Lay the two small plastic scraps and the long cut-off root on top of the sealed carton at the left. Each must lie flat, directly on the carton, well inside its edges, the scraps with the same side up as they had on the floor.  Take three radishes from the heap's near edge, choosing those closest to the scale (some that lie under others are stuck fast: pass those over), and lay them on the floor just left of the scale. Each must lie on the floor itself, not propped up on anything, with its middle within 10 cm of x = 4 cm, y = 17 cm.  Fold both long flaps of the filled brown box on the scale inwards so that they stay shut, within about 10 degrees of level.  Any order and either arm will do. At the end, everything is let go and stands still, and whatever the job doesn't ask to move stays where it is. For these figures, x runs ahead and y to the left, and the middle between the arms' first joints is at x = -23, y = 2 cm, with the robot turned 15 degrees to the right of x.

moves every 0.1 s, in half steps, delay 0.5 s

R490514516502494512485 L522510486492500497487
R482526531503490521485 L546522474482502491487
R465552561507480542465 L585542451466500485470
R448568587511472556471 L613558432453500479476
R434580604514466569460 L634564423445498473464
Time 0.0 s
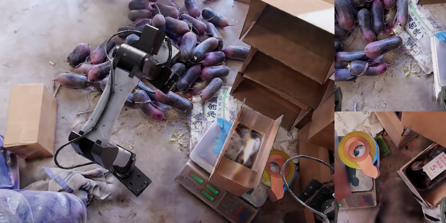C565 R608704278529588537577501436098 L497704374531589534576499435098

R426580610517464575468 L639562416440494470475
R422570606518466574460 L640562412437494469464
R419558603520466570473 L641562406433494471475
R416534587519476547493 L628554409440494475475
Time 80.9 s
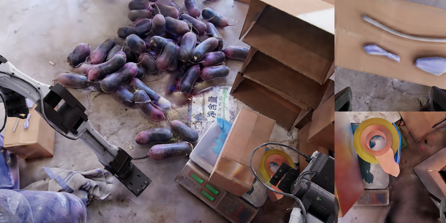C565 R595716291524592532581500441098 L372739362487599496469500595079

hold
hold
hold
hold
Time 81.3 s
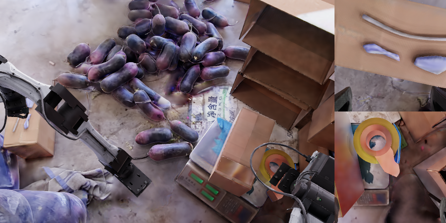C565 R595716291524592532581500441098 L372739362488599496469499595079

hold
hold
hold
hold
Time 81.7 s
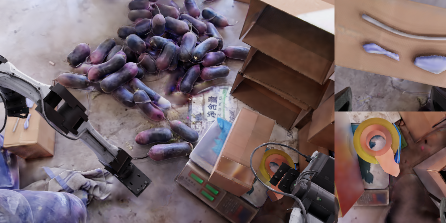C565 R595716291524592532581500441098 L372739362488599497469499595079

hold
hold
hold
hold
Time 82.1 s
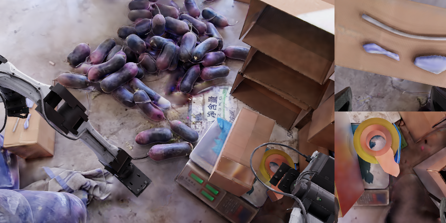C565 R595716291524592532581500441098 L372739362488599497469499595079

done
